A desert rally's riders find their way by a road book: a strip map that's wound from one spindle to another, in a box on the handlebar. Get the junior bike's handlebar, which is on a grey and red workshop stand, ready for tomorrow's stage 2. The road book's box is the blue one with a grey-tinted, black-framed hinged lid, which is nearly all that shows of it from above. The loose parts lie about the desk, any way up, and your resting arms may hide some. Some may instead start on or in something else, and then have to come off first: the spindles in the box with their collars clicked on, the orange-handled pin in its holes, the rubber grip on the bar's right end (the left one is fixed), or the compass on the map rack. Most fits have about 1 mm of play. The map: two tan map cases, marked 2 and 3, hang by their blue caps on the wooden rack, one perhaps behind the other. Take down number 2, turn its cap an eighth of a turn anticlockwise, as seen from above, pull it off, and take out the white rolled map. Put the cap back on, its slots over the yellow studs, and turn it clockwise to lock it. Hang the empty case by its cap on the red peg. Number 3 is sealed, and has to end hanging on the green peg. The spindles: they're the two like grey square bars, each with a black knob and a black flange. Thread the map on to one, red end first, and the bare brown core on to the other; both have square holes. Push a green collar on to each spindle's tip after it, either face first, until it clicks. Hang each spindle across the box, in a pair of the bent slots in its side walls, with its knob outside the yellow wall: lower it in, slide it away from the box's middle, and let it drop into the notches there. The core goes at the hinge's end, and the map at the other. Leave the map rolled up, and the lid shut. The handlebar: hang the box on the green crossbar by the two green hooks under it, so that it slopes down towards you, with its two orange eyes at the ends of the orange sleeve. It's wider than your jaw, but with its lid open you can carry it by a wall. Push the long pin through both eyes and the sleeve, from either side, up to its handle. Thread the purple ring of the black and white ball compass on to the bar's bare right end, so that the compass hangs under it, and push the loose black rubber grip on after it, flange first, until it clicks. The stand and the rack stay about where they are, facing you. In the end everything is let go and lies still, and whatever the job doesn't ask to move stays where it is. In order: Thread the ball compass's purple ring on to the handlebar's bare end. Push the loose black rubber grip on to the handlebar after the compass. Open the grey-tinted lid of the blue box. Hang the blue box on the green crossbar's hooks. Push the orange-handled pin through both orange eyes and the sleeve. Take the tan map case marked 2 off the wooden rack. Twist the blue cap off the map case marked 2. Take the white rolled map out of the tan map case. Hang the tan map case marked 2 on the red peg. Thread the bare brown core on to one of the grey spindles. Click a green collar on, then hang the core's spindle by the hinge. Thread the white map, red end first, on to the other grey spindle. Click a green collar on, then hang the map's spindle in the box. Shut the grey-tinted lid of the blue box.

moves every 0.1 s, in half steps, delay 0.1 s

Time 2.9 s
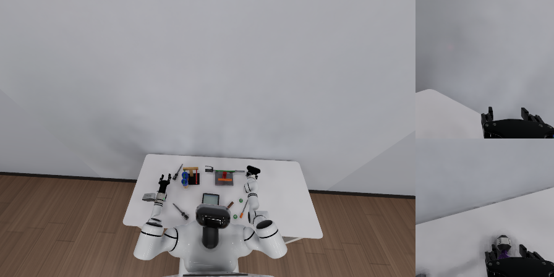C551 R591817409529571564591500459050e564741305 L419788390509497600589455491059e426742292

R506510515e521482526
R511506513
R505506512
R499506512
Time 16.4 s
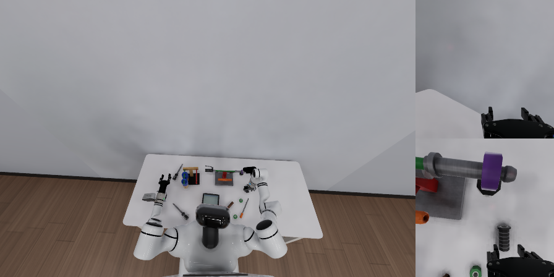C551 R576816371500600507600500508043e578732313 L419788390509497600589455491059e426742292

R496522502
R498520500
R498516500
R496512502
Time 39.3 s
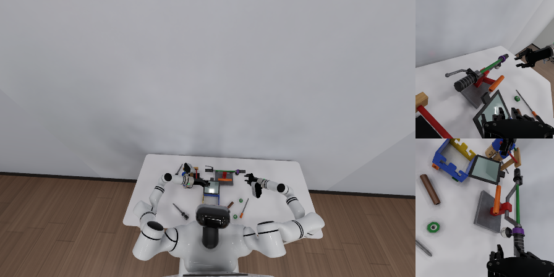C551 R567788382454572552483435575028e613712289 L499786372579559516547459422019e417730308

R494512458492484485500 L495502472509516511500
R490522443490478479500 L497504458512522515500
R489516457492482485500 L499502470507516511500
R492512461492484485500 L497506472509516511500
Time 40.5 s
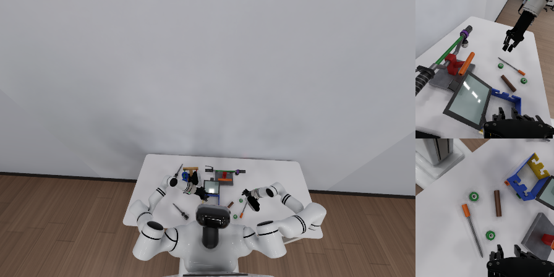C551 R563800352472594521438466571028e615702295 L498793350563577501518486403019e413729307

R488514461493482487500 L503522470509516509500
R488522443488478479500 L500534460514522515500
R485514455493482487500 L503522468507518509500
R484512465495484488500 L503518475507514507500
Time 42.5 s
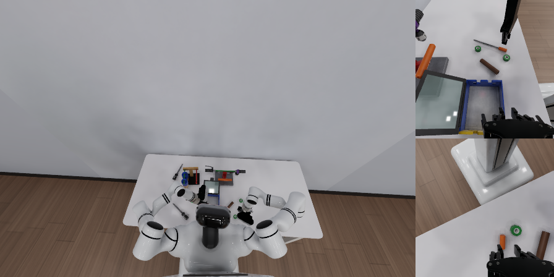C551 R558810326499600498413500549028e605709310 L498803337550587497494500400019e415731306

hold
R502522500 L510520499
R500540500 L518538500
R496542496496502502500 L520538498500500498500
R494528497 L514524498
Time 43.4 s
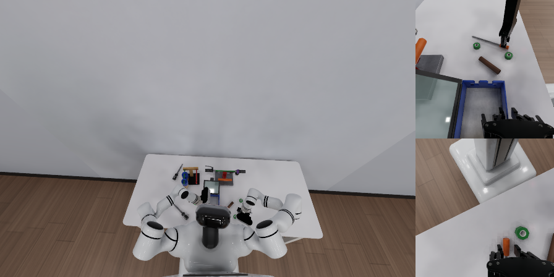C551 R559819327499600497413500549028e603714309 L502812336550586497494500400019e420734305

R496514496 L508510501
R496514496 L508510501
R496514496 L506512501
R498514496 L508512501
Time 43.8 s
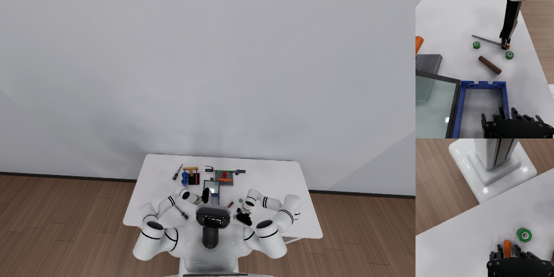C551 R558822327499600497413500549028e602716308 L503814336550586497494500400019e421735304

R498510496500500500472 L506506501502500498482
R498504496500500500472 L502502502502500498482
R498502496500500500485 L498500500500500500493
R498502496500500500487
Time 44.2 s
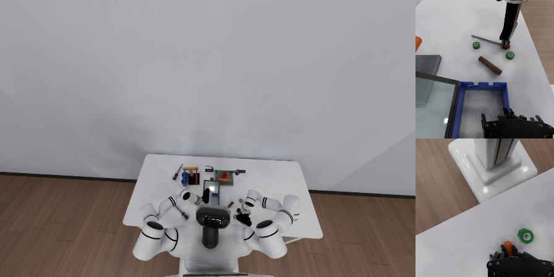C551 R558823327499600498413500550013e602716308 L504815336551586498494501400003e422736304

R498500496498498500487
R498500496498498500488
hold
hold
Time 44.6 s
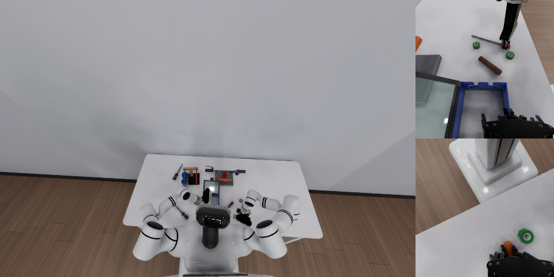C551 R558823327499600497413500549014e602716308 L504815336551586498494501400003e422735304

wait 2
R498472498 L509472509504500500498
R498444498 L518442516508502501498
R501458508 L536436532516506498498
R505486508 L543446542522508500498
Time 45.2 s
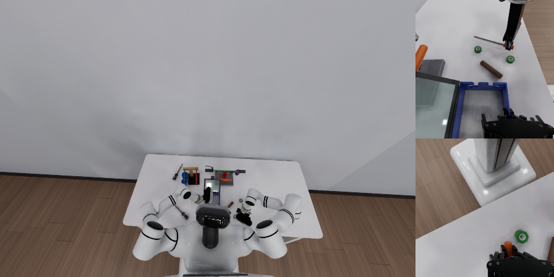C551 R558817325499600496413501549014e603714309 L506809338550587500493504400003e422734306

R504498504 L545450543522506500498
R502498504 L537464526514506498498
R502498504 L535466526514506498498
L540458536518504500498
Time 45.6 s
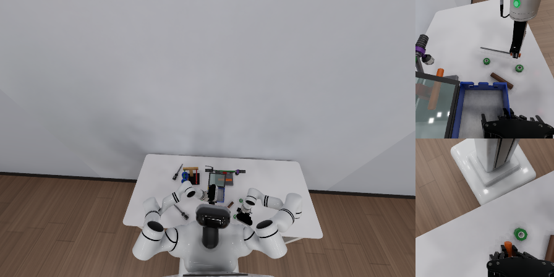C551 R558817326499600497413501549014e603713309 L513801345549587509489516402003e426732312

L551448543522506498498
L537464526514506497498e515480529
L533468531512504497498e515478529
L535464546518502498498
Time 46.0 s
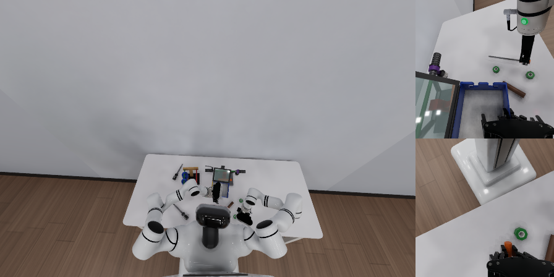C551 R558816326499600497413501549014e604713309 L520794351550585516486527405003e430729316

L544456556520502498498
L542462556518500496498
L537468562515496494498
L531476561513494495498
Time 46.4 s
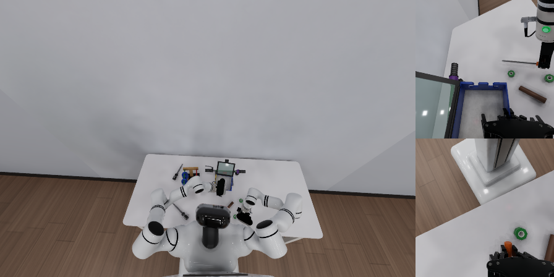C551 R558816326499600497413501549014e604713309 L526787363550582527486538409003e435726321

L522482538508496495498e510482517
L517488530506496495498e506482515
L512492537506496495498
L510492539506494495498
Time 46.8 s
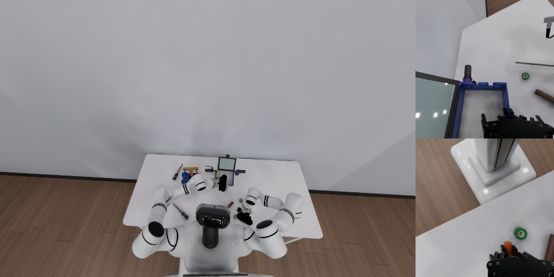C551 R558816326499600497413501549014e604713309 L529785370551580532490543410003e438723323

L509492531504494496498
L513492523504496496498
L512494519
L512494515502498496498e501486512
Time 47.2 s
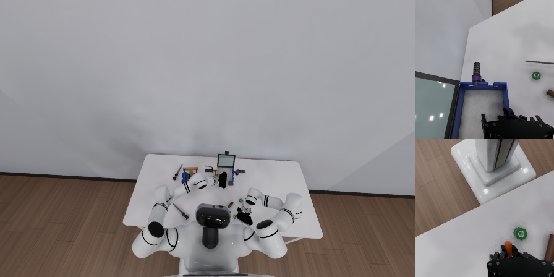C551 R558816326499600497413501549014e604713309 L530785377551578537494545411003e439722324

L510492515e499484512
L506492519504498498498
L506492519504496498498
L507494511
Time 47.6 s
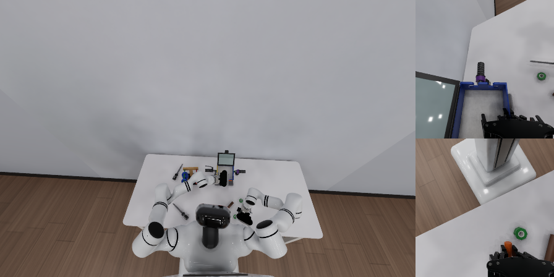C551 R558816326499600497413501549014e604713309 L531785380551577538496546411003e440720326

L509494505
L506494501e496492504
L508494499e496492504
L506492503
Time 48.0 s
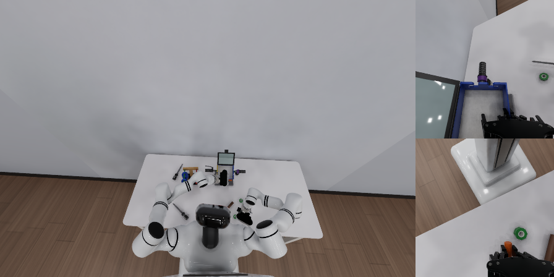C551 R558816326499600497413501549014e604713309 L531785381551577539497546411003e440720326

L506494503
L504496502
hold
hold
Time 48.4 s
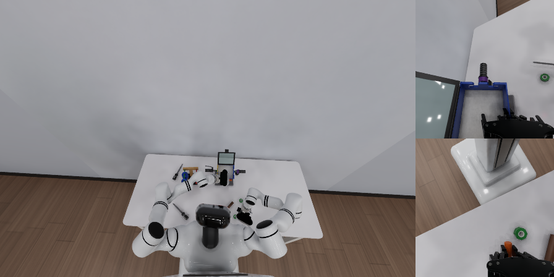C551 R558816326499600497413501549014e604713309 L532784381551576539497547412003e440719326

hold
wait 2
L500514504504502498498
L503526508506502497498
L499532506504500500498
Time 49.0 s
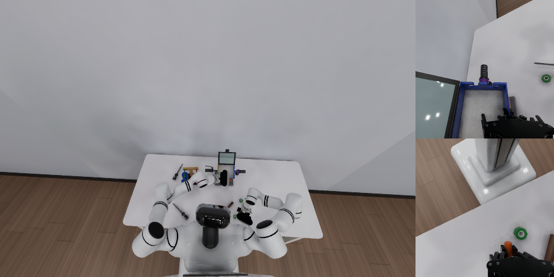C551 R558816326499600497413501549014e604713309 L532785382553575540497549413003e440720326

L501526506506500501498
L501522506506500499498
L500524504506500499498e502504498
L499522494e498502498
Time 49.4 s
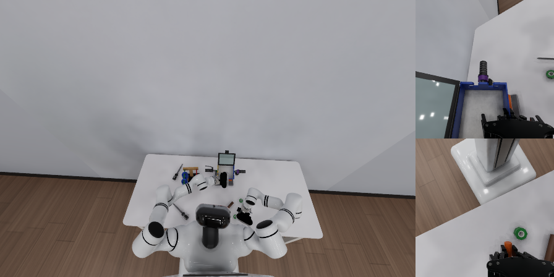C551 R558816326499600497413501549014e604713309 L532790383553573543497552415003e441723324

L499512490
L501506492
L499510488
L501510488
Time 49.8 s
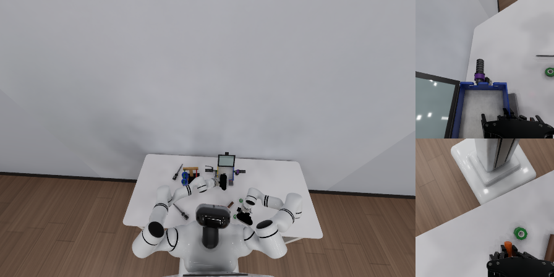C551 R558816326499600497413501549014e604713309 L532792382553573544497554416003e441723324

L500510486
L501508488
L501508490504500500498e494500501
L501510492508500499498e494504497
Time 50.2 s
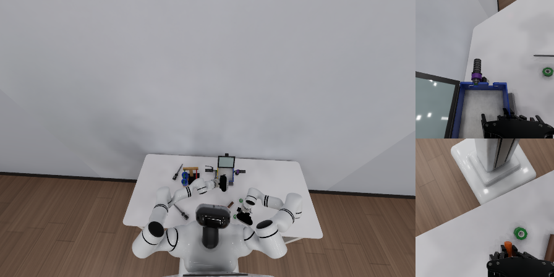C551 R558816326499600497413501549014e604713309 L532794380553572545497554416003e440725322

L500504500506502501498
hold
hold
hold
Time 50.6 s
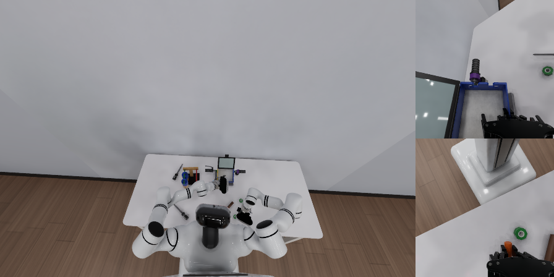C551 R558816326499600497413501549014e604713309 L532795380553571547497556417003e440725322

hold
R527500509500490500490 L500500498500500500516
R553500520498482498490 L500500498500500500516
R561502524500486496490 L500502498500500500512
R536516516500492498490 L487490491
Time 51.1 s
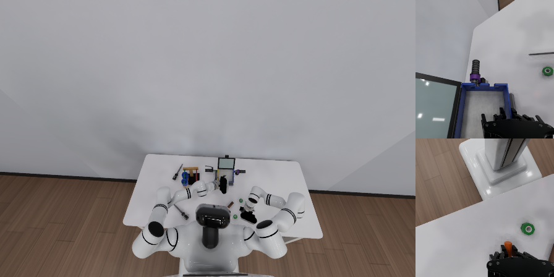C551 R563816328499600496409501542014e605710309 L532794380553571547497557418015e440725322

R519528504 L480480484
R508530499498498500490 L477480488
R502518496 L481490496e481488508
R498510496 L483490496e483486508
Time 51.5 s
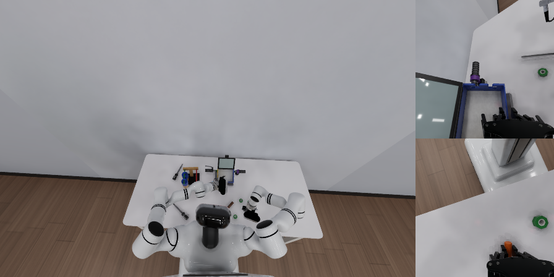C551 R569820331501600496407502537014e606710309 L530791377553571546497556417017e436724322

R495510494 L485488496
R497510494 L487488495
R497508494 L485492496
R498508496 L487492495
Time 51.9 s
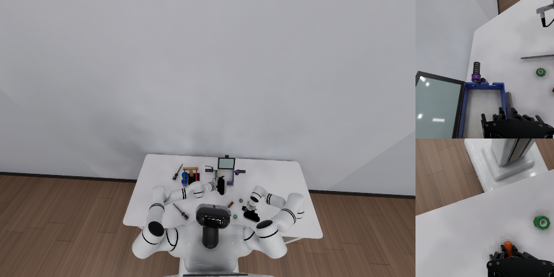C551 R569822331501600496407502537014e605711309 L529788375553571546497557418017e433723323

R498508496 L487492495
R497508494 L487492495
R497506494 L490496499
R497504494 L492500503
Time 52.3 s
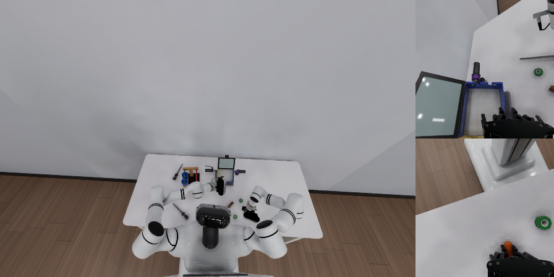C551 R569823331501600496407502537014e605711309 L527787374553571546496557418017e431722323

R498504496 L494502503
R498504496 L494502503
R497502494 L496502502
R497502494 L496502500
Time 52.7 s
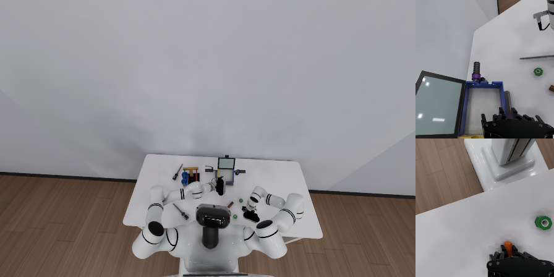C551 R569823331501600496407502537014e605712309 L527787374553571546496557418017e431722323

R498502496
R498502496
R498502496
R498502496
R498502496
R498502496
R498502496
R498502496500500500514
R498502496500500500512
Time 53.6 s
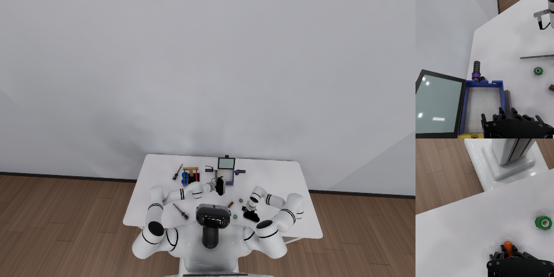C551 R569823331501600496407502537014e605712309 L526787374553571547497557418017e431722323

R498500496500500502509
hold
hold
hold
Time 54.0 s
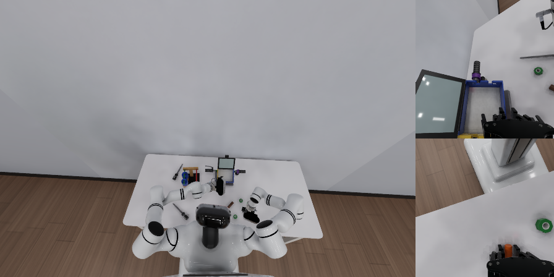C551 R568824330500600496407502537024e605712308 L526787374553571547497557418017e431722323

hold
R502474502
R500448504
R502434500
R504430496502496502500
R506458495
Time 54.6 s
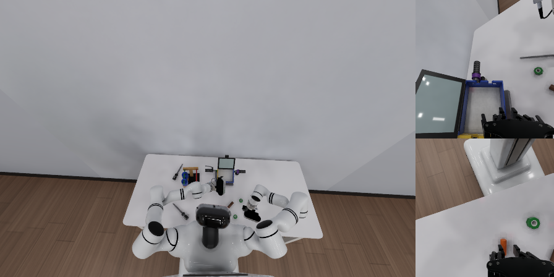C551 R568813330499600496407501537024e608706308 L526787374553571547497557418017e431722323

R508488501
R504500500
hold
hold
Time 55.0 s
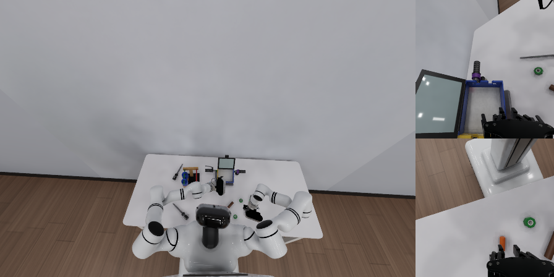C551 R568810330499600497407500536024e609703308 L526787374553571547497557418017e431722323

R502522502500502500500
R503540506
R500542502
R496528500
R496524498
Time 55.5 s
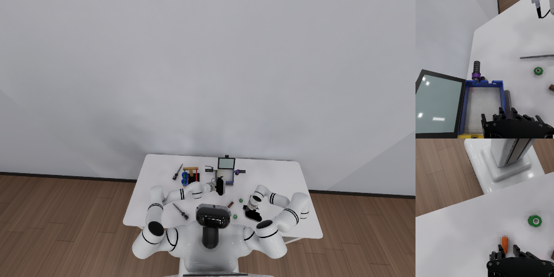C551 R569816331499600497407500537024e608706308 L526787374553571547497557418017e431722323

R498524498
R498522496
R498518496
R498514496
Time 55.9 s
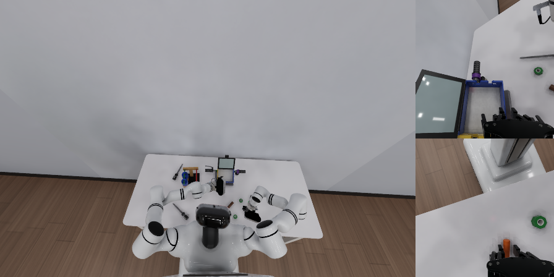C551 R569820331499600497407500537024e607709307 L526787374553571547497557418017e431722323

R498514498
R498516498
R498516498
R498510496500502500475
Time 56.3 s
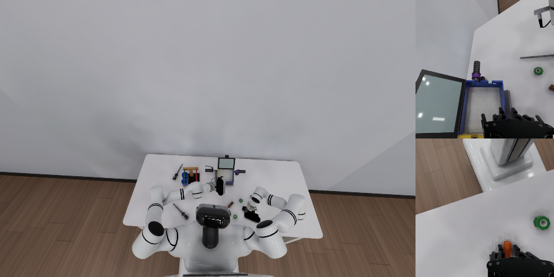C551 R569823331499600497407500537024e606711307 L526787374553571547497557418017e431722323

R498504498500502500475
R498502496500500500487
R498502496500500500487
R498502496500500500487
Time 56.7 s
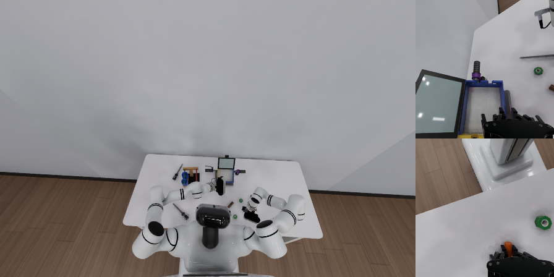C551 R569823331499600497407500538014e606711307 L526787374553571547497557418017e431722323

hold
hold
hold
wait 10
R502476500500496500490 L479500488497486492540
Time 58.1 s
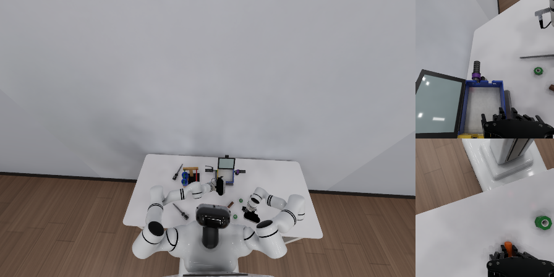C551 R569823331499600498407500538014e606711307 L526787374553571547497557418017e430723322

R504452502500494500490 L457502476494472485540
R518452518506484495490 L446508468492468483528
R527464529509472491490 L448508465492468483509
R532474533509466491490 L446510466494468483500
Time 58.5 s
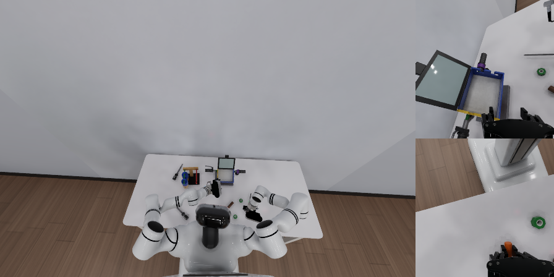C551 R570816332500600499404501529014e608706308 L518787370550567554518553417057e425731312

R534478533509466491490 L446510468494468483500
R534478535511466491490 L442510470494468483500
R532478535511464491490 L440510470494468483500
R532478535511464491490 L436510471494468483500
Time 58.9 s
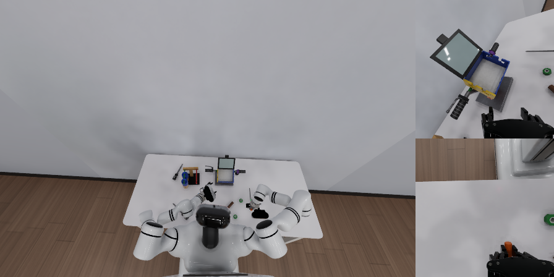C551 R576812337506600506400506504014e609701309 L506788364545563563543547423058e420739293

R532478535511466491490 L437510473494466483500
R532480533511466491490 L435512475496466484500
R532480535511464491490 L435512475496466484500
R530480535509464491490 L433512477496466484500
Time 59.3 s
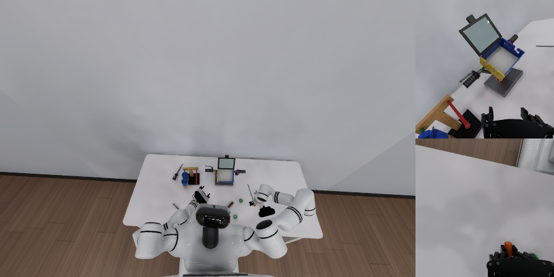C551 R583808344510598515403513478014e611696308 L493790360536560571566538435058e418742273

R528480535509466491490 L434512481496466484500
R524480538511466491490 L436516487496468484500
R522482538511466491490 L437516493496468484500
R518482538509466491490 L436522501496466484500
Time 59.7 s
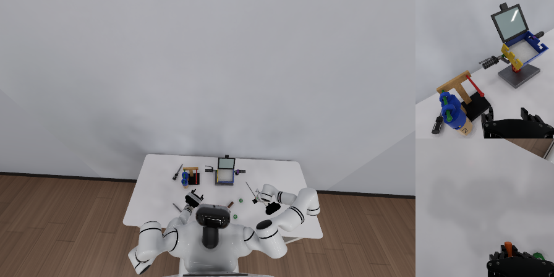C551 R588805350511596524414521454014e612691307 L479792357525558578583528452058e421740256

R516484540509464491490 L438524507496466484500
R515484545509464491490e505496491 L444528518496468484500
R513486543509466489490e505500491 L447530528496468482500
R510492539509472491490 L454532537496470482500
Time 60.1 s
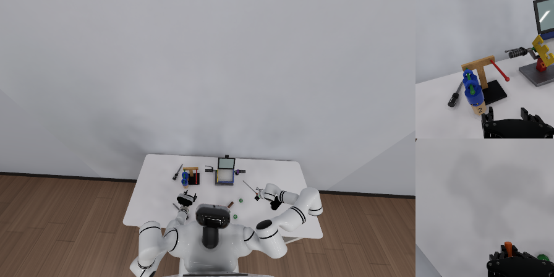C551 R590803357510594531429529435014e613689306 L467796359513558580594518471058e427740249

R506494538507470491490 L460534543496472482500
R503492530505480493490 L481522532497482488500
R498492534507480493490 L484518534499482488500e500514538
R494494539507472489490e498510502 L469526544498476484500e497514549
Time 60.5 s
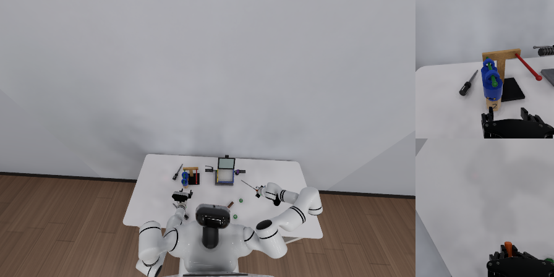C551 R591802364509592537444535425014e613688307 L458803366504560580599507490058e433742252

R495496533505478493490e500512500 L469522533497484494500
R492498533505478493490 L498506514500494496500
R492500539505470489490 L509498507e480500518
R483496548507468491490 Le468498520
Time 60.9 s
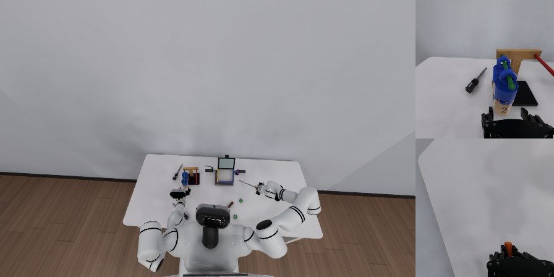C551 R590801371507590543465542416014e612690308 L453807371498561580600499503058e432744258

R485494544507474493490 L498500504500504504500
R490496535505480493490e496514502 L498500502
R494496521504488496490e502516496
R497502512502494498490 Le474498519
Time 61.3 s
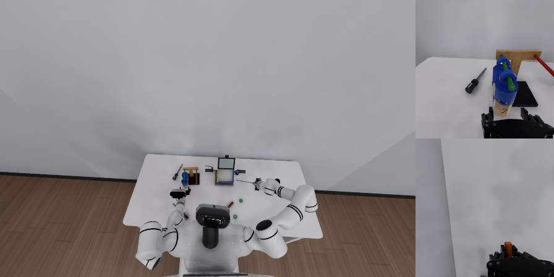C551 R588800379504588547484547413014e610691311 L453807372498560580600500502058e429744261

R499504510502490496490 Le468496522
R494498519504488498490 L494498503
R494496519504488498490
R496496519504490496490
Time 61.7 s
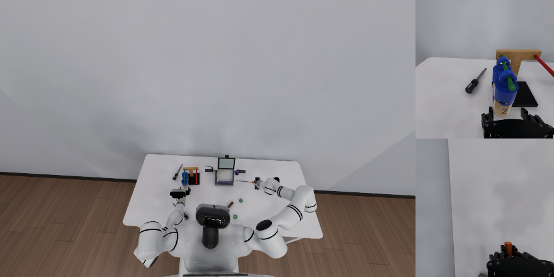C551 R587801381502587549491549413014e610692311 L453807372498560580600500502058e426744263

R494498517502490496490e498512500 Le474496521
R493498513502492498490e502512496 Le471496525
R500500504 L496496504
hold
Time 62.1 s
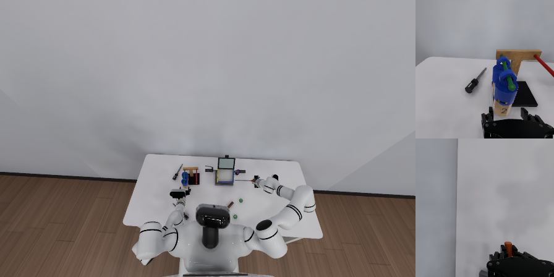C551 R586800384501587550497550413014e610693311 L453807372498560580600500502058e423743265

hold
hold
hold
hold
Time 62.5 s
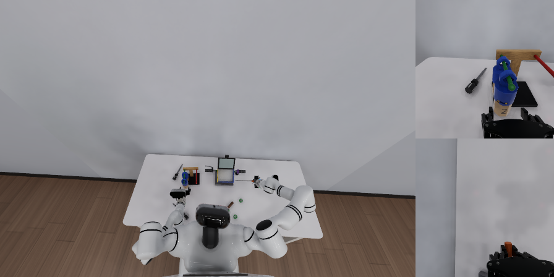C551 R587800384501587550497550413014e610693311 L453807372498560580600500502058e422743265

hold
hold
hold
R490502501
R482502504
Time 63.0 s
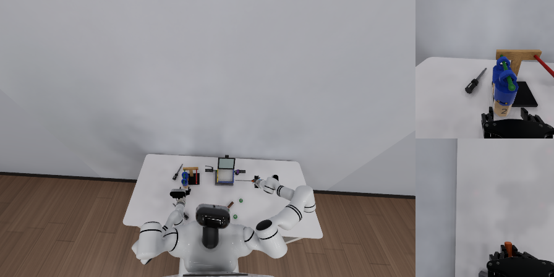C551 R587800384501587550497550413014e610693311 L453807372498560580600500502058e422743266

R472502503
R468498501
R470498501
R472500501
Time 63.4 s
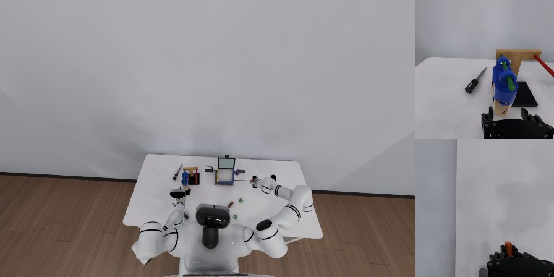C551 R583800384502587550497550413014e608695312 L453807372498560580600500502058e422743266

R462500502
R448500500
R434500501
R430500502
